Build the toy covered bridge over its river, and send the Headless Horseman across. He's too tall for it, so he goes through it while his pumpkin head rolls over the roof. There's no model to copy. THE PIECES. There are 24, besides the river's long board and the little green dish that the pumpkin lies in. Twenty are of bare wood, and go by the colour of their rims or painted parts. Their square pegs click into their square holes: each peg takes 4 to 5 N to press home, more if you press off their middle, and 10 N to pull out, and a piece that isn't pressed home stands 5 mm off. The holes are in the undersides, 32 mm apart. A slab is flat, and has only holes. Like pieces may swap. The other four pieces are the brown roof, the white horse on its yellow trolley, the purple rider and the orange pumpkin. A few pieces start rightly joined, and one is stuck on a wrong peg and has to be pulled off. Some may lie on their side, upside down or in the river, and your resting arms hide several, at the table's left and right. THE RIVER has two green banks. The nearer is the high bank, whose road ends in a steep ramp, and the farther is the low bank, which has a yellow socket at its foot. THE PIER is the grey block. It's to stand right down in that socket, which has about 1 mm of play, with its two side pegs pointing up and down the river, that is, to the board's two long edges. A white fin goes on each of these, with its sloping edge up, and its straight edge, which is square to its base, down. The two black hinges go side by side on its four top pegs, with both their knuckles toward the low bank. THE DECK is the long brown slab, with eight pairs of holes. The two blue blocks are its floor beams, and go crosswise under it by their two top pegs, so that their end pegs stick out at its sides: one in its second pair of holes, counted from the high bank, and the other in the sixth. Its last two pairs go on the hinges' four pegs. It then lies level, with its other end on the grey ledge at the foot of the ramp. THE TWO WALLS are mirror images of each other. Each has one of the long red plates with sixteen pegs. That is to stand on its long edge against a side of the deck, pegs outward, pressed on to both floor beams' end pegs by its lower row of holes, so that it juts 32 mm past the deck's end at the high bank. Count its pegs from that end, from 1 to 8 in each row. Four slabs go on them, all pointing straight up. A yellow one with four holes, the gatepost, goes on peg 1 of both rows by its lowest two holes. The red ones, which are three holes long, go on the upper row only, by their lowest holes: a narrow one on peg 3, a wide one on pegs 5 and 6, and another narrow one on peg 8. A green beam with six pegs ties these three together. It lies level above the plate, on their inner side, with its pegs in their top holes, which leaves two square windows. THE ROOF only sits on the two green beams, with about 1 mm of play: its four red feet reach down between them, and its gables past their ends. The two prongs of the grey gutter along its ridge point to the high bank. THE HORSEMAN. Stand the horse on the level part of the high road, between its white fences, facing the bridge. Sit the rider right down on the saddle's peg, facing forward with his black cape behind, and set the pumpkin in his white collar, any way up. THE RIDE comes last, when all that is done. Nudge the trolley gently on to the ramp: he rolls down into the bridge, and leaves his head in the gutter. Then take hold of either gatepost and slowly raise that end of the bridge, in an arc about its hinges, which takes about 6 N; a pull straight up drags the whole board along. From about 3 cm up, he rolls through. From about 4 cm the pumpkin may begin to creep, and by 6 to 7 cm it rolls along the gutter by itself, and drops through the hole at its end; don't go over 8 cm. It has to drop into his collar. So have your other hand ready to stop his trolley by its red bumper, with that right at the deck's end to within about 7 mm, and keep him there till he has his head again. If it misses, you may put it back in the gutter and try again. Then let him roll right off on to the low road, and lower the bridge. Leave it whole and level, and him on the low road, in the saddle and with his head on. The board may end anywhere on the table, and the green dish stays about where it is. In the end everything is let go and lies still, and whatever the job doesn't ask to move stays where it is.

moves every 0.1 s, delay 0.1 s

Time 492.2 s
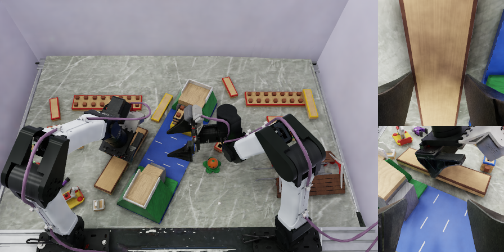C559 R492718360401508493493500600078 L454745361512597522592498460064

L501502502
L501501501501500500515
L501501501500500500515
L501501501500500500514
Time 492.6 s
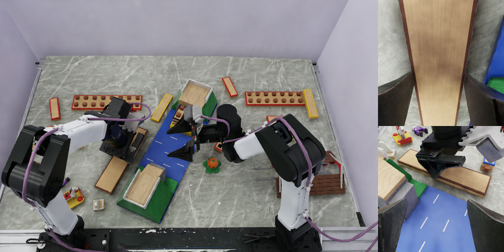C559 R492719360401508493493500600078 L454746361512597523592498460076

hold
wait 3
L497489493498500501500
L494478486495499501500
L494465485493499502500
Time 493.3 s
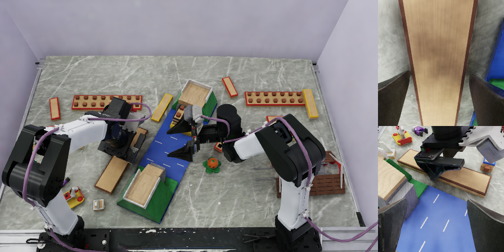C559 R492719360401508493493500600078 L453746360511597521592498460078

L495452490494499502500
L502457507492500503500
L506470516488500505500
L507486518485500507509
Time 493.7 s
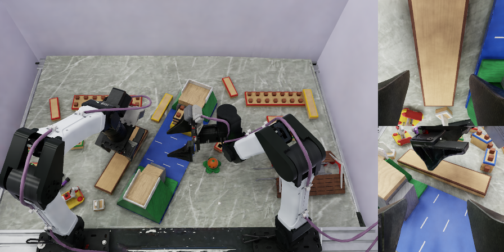C559 R492719360401508493493500600078 L455734363510598517592497460078

L505499512484500507509
L502500504485500507506
L500495500490500505500
L500495501494500503500
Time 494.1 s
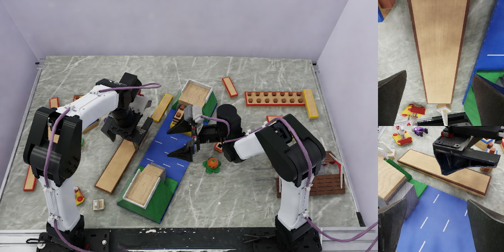C559 R492719360401508493493500600078 L457736370505600504592497461086

L499498499495500502500
L500501500496500502500
L501502503497500501500
L501502503
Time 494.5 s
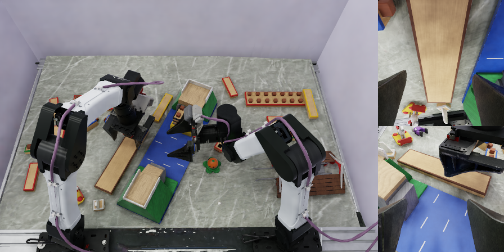C559 R492719360401508493493500600078 L458737371503600501592497461086

L502500504
L502500505
L502499505
L501497503
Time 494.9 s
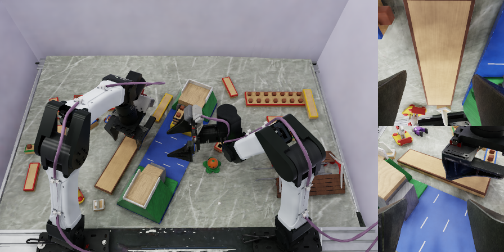C559 R492719360401508493493500600078 L458739372503600500592497461086

L501496503
L501494503
L501494503
L501495503
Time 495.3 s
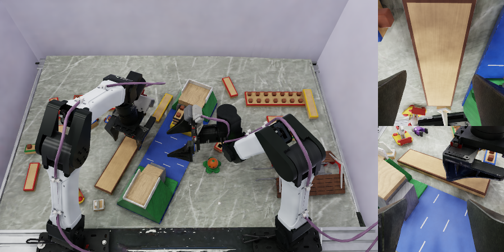C559 R492719360401508493493500600078 L458739372503600500592497461086

L501496501
L500498498
L499499497
L499499497
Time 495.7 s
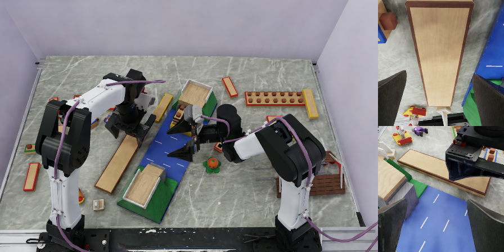C559 R492719360401508493493500600078 L458738373503600501592497461086

L499499498
hold
hold
hold
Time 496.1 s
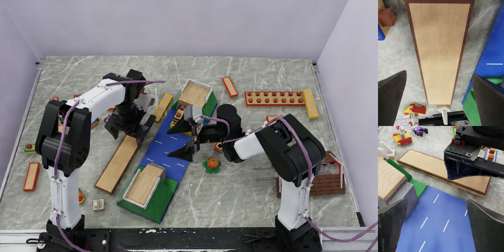C559 R492719360401508493493500600078 L458738372503600500592497461086

hold
L501506501500501500500
L500511500
L500515500
L500514500
L500515499
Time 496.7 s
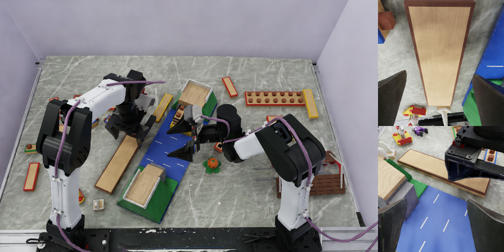C559 R492719360401508493493500600078 L458739373503600500592497461086

L499515498
L499516497
L499517496
L499518496
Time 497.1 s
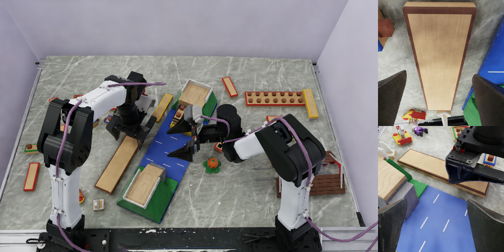C559 R492719360401508493493500600078 L458742373503600500592497461086

L499515497
L499512497
L499509497
L499508497
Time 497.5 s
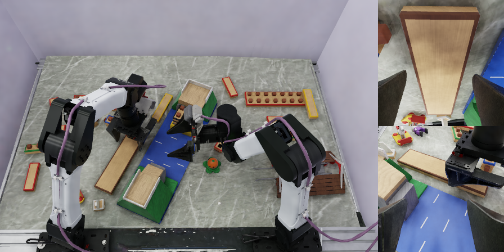C559 R492719360401508493493500600078 L459743373503600500592497461086

L499507496
L499507495
L499506496
L500504498
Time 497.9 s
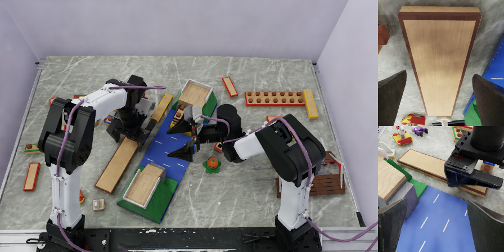C559 R492719360401508493493500600078 L458745372503600499592497461086

hold
hold
hold
hold
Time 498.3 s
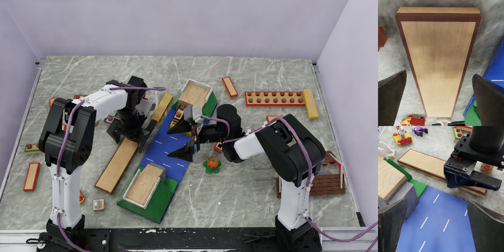C559 R492719360401508493493500600078 L458745372503600500592497461086

hold
L499500499499500501460
L499500499499500501460
L499500499499500501460
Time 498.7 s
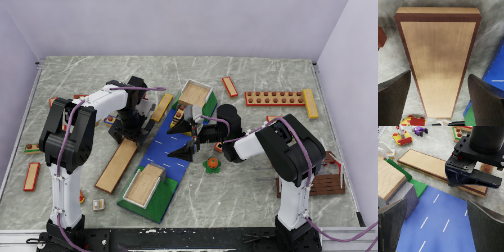C559 R492719360401508493493500600078 L458745372503600500592497461064

L499499499499500501460
L499499499499500501460
L499499499500500500460
hold
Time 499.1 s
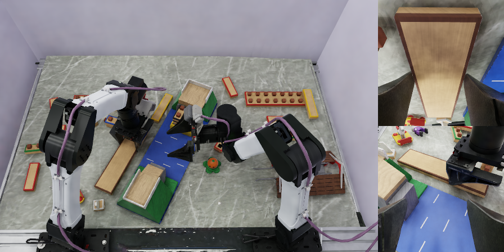C559 R492719360401508493493500600078 L458745372503600500592497461064

hold
L499495499
L499490499
L499484499
L500478500
L500474501
L501471504
L502474505
L501478504
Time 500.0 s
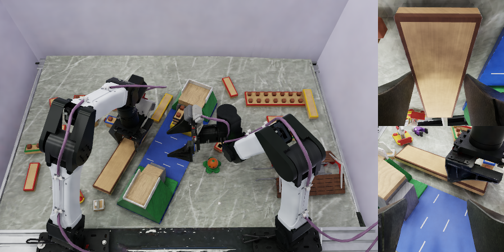C559 R492719360401508493493500600078 L458743371502600497592497461064

L501481504503500499490
L502481505504500499490
L502482506504500499490
L502482507505500499490
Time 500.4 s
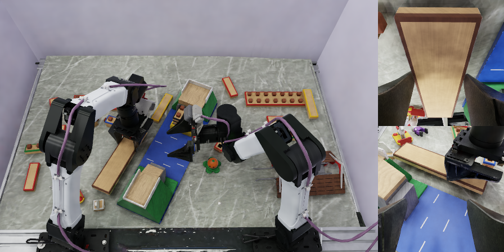C559 R492719360401508493493500600078 L458742371501600496592497461064

L502484507504500499490
L501486505504500499490
L501491503
L500497501
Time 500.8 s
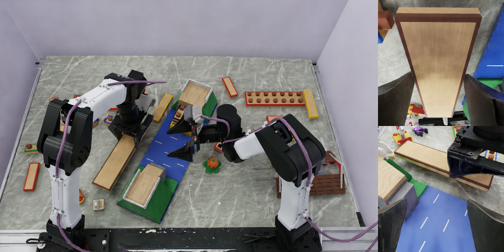C559 R492719360401508493493500600078 L459738373502600500592498460064

hold
L499503499
L500503499
L500503499
L500503499
L500503499
L500503499
L499503499
L499503498
L499502498
L499502498
L499502498
L499502498
L499502498
L499502498
L499502499
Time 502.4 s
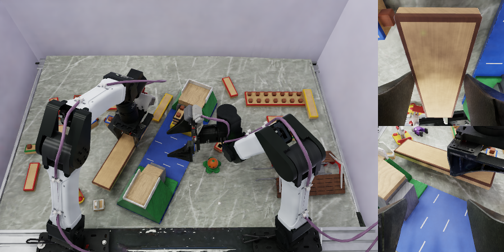C559 R492719360401508493493500600078 L458737372502600500592498460064

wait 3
L496488496497500501490
L492475492494500502490
L489458498495499501490
L487444507497499501490
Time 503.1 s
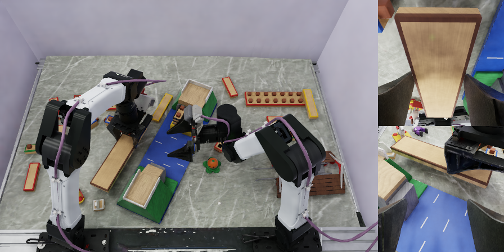C559 R492719360401508493493500600078 L458734370501600496592498460064

L485444519499498499490
L480449525499497499490
L476473529499496499490
L476494531498496500490
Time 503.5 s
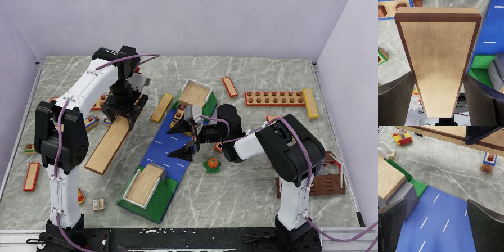C559 R492719360401508493493500600078 L454716381503600502593498463064

L477506531498497499490
L481516532500497499490
L485520531502498498490
L488521527503498498490
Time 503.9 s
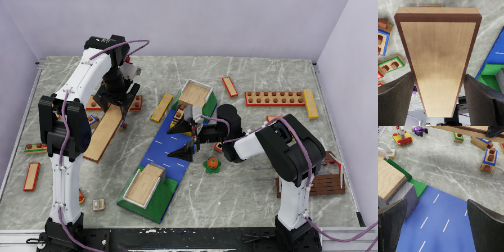C559 R492719360401508493493500600078 L447721388502600499594498467064

L492519527505498498490
L495513525506499498490
L496511519505499498490
L496511514503499498490
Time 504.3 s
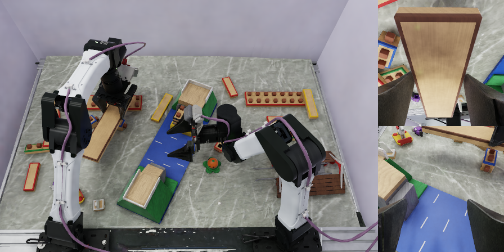C559 R492719360401508493493500600078 L446726392502600500595498467064

L496513510
L495515507
L495516505499499499490
L495515504
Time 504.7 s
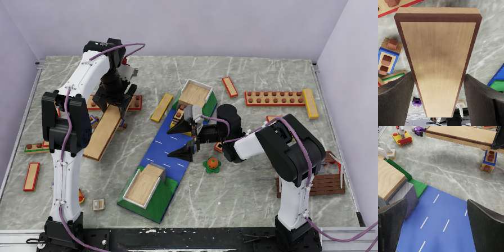C559 R492719360401508493493500600078 L445729393502600500595498468064

L496514505
L496513505500499499490
L496511505
L496508505
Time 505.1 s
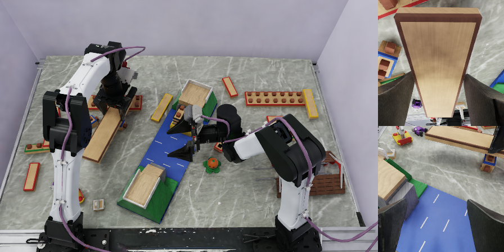C559 R492719360401508493493500600078 L445731393502600500595498468064

L496507505
L496506504
L496505504
L496505504
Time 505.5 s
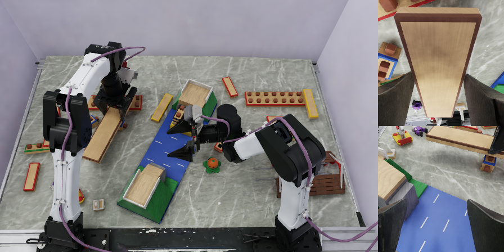C559 R492719360401508493493500600078 L445731393502600500595498468064

L497505504
L499504503
L501501502
L502499501
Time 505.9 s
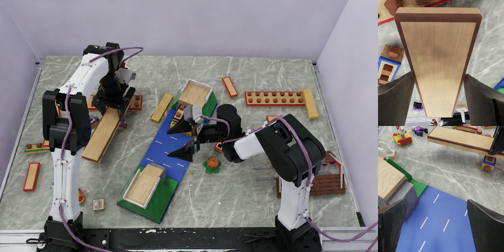C559 R492719360401508493493500600078 L443733394502600499595498469064

L502498500
L502498500
L501498500
L501498500
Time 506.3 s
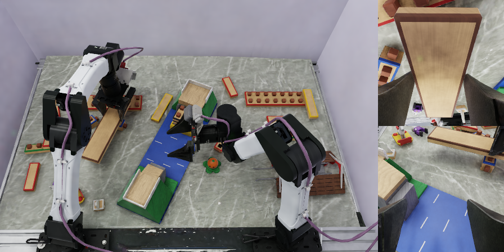C559 R492719360401508493493500600078 L444733394503600500595497469064

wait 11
L500501500
L501503499
L501503499
L501504499
L500502499
hold
hold
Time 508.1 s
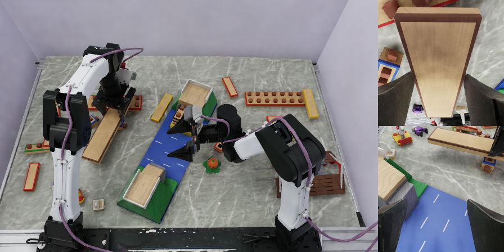C559 R492719360401508493493500600078 L444734394503600500595497469064

hold
hold
hold
hold
hold
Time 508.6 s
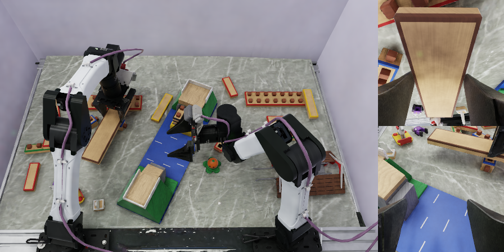C559 R492719360401508493493500600078 L444735394503600499595497469064

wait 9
L500499500
L500500500
L500502500
L500503501
L500504501
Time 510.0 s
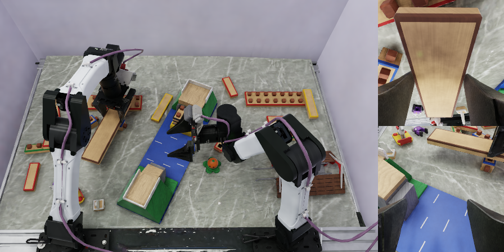C559 R492719360401508493493500600078 L443735394503600499595497469064

L500504501
L500504501
L500504502
L500504502
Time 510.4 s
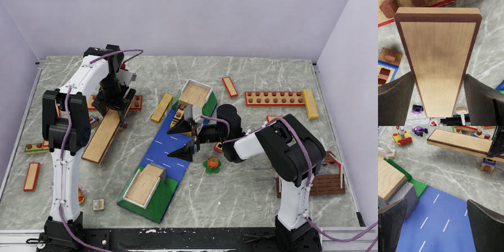C559 R492719360401508493493500600078 L443735394503600500595497469064

L500504501
L500504501
L500504501
L500503501
L500503501
L500503500
L500503499
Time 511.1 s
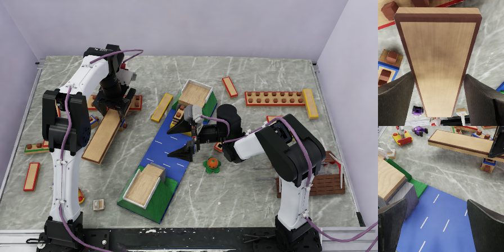C559 R492719360401508493493500600078 L444735394503600501595497469064

L500503499
L499503499
L500503499
L500502499
L500502499
L500502499
L500502499
L500502499
L500502499
L500502499
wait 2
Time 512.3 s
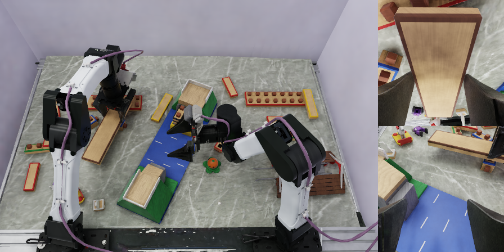C559 R492719360401508493493500600078 L444736394503600500595497469064

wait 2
L500512499498500500490
L500525497496500500490
L500535495494500500490
L500543493492500500490
L500543493492500500490
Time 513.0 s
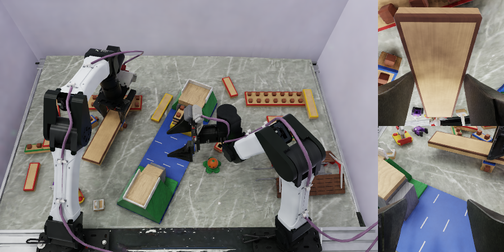C559 R492719360401508493493500600078 L444737394503600499595497469064

L500538493493500500490
L501538493494500500490
L500538493494500500490
L500538493494500500490
L500517497498500500490
L500497500502500500490
L500497500
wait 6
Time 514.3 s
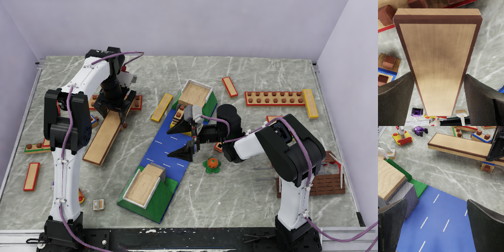C559 R492719360401508493493500600078 L444738394503600499595497469064

hold
hold
hold
L499499499502500499490
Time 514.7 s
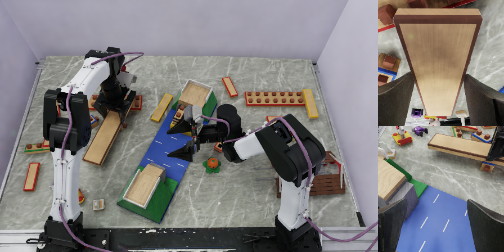C559 R492719360401508493493500600078 L444737394503600500595497469064

L499499498505500498490
L498498497508500497490
L498498497510500497490
L499499498510500497490
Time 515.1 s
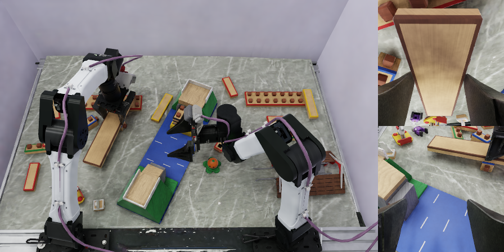C559 R492719360401508493493500600078 L443737393504600507595498469064

L500499498509501496490
L500499500508501496490
L500499500506501497490
L500499500504501497490
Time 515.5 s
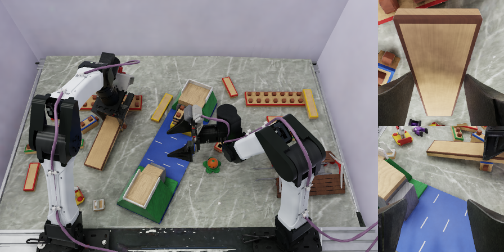C559 R492719360401508493493500600078 L443737392506598516595499469064

hold
L500500500501501499524
L500500501500501499524
L500500501500501499522
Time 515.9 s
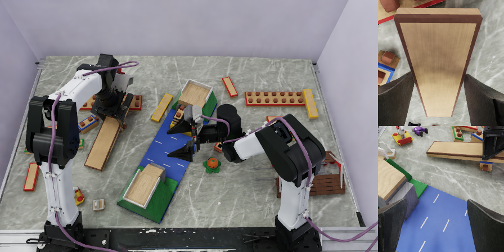C559 R492719360401508493493500600078 L443737391507598517595499469084

L501498503
L500497503
L500497503
L499498503
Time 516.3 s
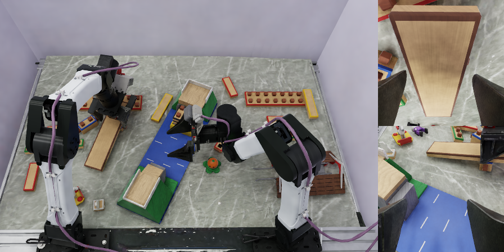C559 R492719360401508493493500600078 L443737391508598517595498469086

L499486497499501500500
L498474492497502500500
L497461494499506499500
L496452498502509497500
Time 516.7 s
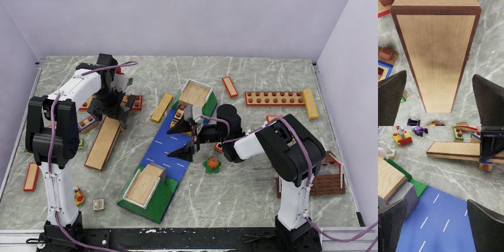C559 R492719360401508493493500600078 L443734390508599515595497468086

L485462501506516494500
L476476503509521492500
L468491500510525491471
L465501497511527491471
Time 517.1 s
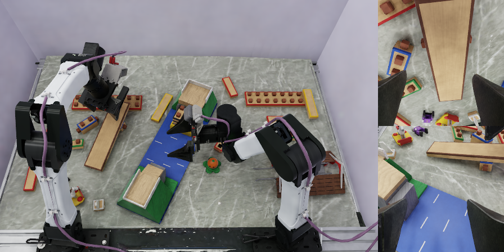C559 R492719360401508493493500600078 L436724391517596520589493455078

L468505497513529492479
L472503500516529492500
L484498504515523494500
L487496505515520495500
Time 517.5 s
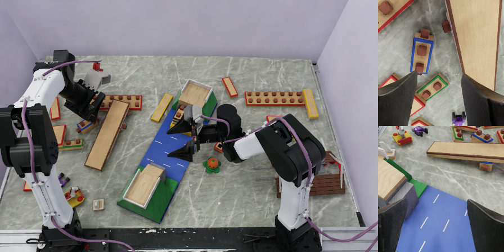C559 R492719360401508493493500600078 L423727389529593523578491438057

L489497505515517496500
L489499503514515496500
L491499503511512497500
L494501503508508497500
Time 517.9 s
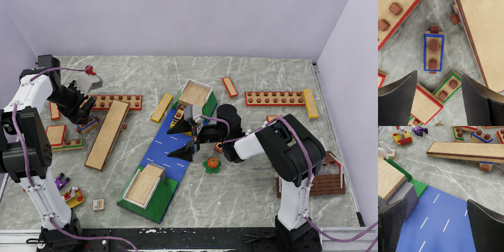C559 R492719360401508493493500600078 L418727389535589529569497428057

L499503502506506498500
L502506499504504497500
L502507498503503498500
L502505499503502498500
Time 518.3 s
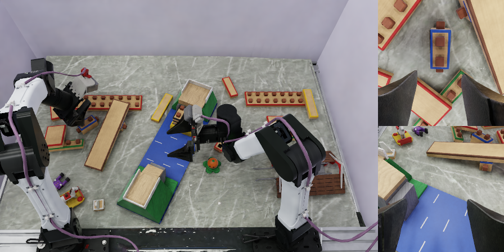C559 R492719360401508493493500600078 L417729389536588530567498425057

L500505499502502498500
L500504499502501498500
L501503500502501498500
L503503499502501498500
